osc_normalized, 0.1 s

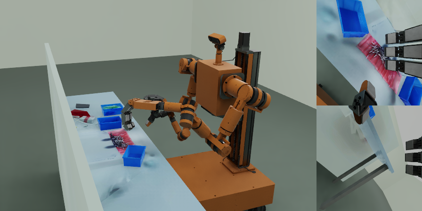R 347 -418 -72, 93 4 -37, -4 100 3, 114, tips -129 -30 147, -226 -162 111, -204 -195 108, -175 -220 96. L 605 202 110, -4 11 -99, 98 19 -2, 61, tips -134 56 132, -154 125 129, -129 152 128, -103 176 117. Base. Camera 1098 1864 858, -31 -89 -34, -94 33 0

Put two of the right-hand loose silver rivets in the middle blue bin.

[0.000, 0.000, 0.000, 0.000, 0.000, 0.000, -1.00, 0.000, 0.000, 0.000, 0.000, 0.000, 0.000, 0.000, 0.000, 0.000, 0.000, 0.000, 0.000, 0.000, 0.000, 0.000, 0.000, 0.000, 0.000, 0.00, 0.000, 0.000, 0.000, 0.000, 0.000, 0.000, 0.000, 0.000, 0.000, 0.000, 0.000, 0.000, 0.025, -0.021, 0.000]
